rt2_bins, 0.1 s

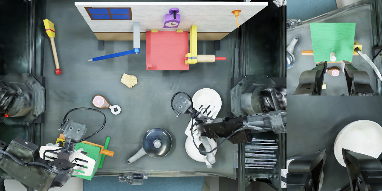R -59 -236 47, 12 -10 -99, 79 -60 16, 29. L -170 198 194, 1 1 -100, 27 96 1, 33. Camera 1 2 868, 2 -2 -100, 1 -100 2

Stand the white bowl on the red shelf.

0 129 128 126 128 128 128 144 128 128 130 128 128 128 121
